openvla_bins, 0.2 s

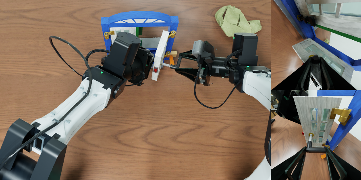R 138 -81 843, -90 -15 40, 29 -91 30, 47. L 42 -91 826, 52 -30 80, 20 -87 -45, 19. Camera 901, 0 -34 -94

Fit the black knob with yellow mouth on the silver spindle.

127 128 128 128 128 128 8 128 128 128 128 128 128 0
